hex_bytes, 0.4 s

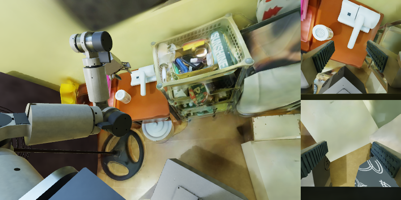R 423 824 -224, 13 98 18, 89 -3 -46, 76. L -352 565 397, -3 98 19, 92 -4 38, 58. Base. Head 34 74. Camera 636, -32 87 37, 94 35 0

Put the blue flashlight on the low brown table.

800800800800800800000767BF753D7A88FD7E6586800800800800800
